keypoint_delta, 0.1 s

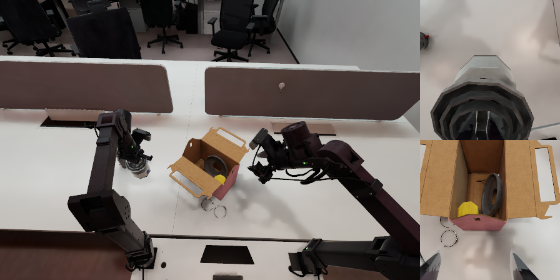R 160 518 337, -53 75 40, 61 0 79, 60. L -283 621 402, -2 100 10, 93 5 -37, 9. Camera 817, 1 77 64, 100 -2 0

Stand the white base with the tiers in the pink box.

R500500500503500504497500496 L532470491492499515516497519
